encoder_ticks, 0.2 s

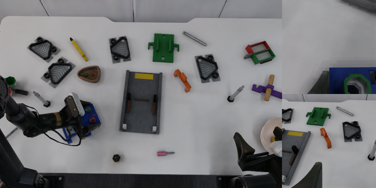R joints 4 2 -30 3 60 -1, 117 -289 302, 86 15 -49, 13 -99 -7, 99. L joints 9 123 -24 69 -52 6, 261 185 25, 34 -69 -64, -90 -45 0, 88. Camera -1 1 858, 38 0 -92, -1 -100 0
2097,2069,1703,2087,2730,2034,99,2153,3451,1778,2838,1451,2121,88

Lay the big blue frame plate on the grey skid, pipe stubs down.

2168,2121,1716,2164,2628,2069,99,2150,3314,1791,2942,1486,1947,46
